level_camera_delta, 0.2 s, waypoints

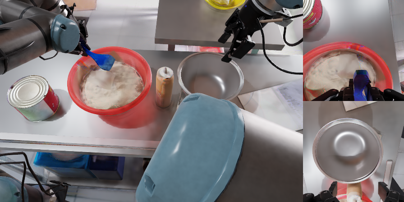R 214 472 474, -34 94 1, -5 0 -100, 76. L -246 557 564, 19 97 14, 29 -19 94, 22. Camera 781, -1 85 53, 100 1 0

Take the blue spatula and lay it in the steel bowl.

R500500500 L514470499500500500478
